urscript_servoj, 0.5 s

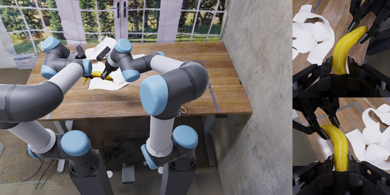R joints -158 -91 120 -143 -72 -34, 409 136 243, 26 43 -87, 86 -51 0, 29. L joints -186 -101 126 -130 -117 59, 426 225 242, 18 -47 -86, -94 -35 0, 34. Camera -543 -37 1143, 65 -4 -76, -6 -100 0
servoj([-2.7602, -1.5887, 2.0959, -2.5018, -1.2613, -0.5937]) # right
rq_move(168) # right
servoj([-3.2521, -1.7633, 2.2048, -2.2701, -2.0377, 1.0349]) # left
rq_move(152) # left

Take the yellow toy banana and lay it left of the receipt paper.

servoj([-2.7607, -1.5887, 2.0959, -2.5023, -1.2632, -0.5937]) # right
rq_move(255) # right
servoj([-3.2585, -1.7654, 2.2044, -2.2715, -2.0248, 1.0313]) # left
rq_move(255) # left
